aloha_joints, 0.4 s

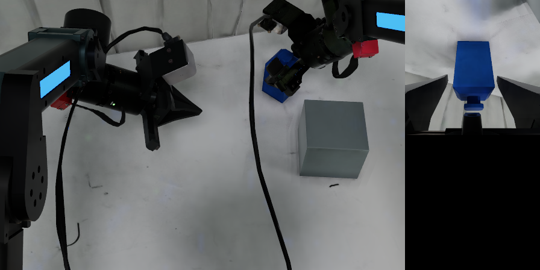R joints 1 142 104 -24 -21 -33, 565 -187 53, 43 35 -83, -63 77 1, 73. L joints -14 140 104 -37 56 68, 452 -12 123, -5 -84 -54, 100 -4 -2, 0. Camera -47 72 776, 57 -11 -82, -19 -98 0
[-0.251, 2.440, 1.813, -0.639, 0.970, 1.192, 0.00, 0.009, 2.483, 1.815, -0.416, -0.360, -0.584, 0.87]

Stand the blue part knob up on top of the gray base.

[-0.251, 2.440, 1.813, -0.639, 0.970, 1.192, 0.00, 0.008, 2.487, 1.814, -0.411, -0.353, -0.586, 0.00]
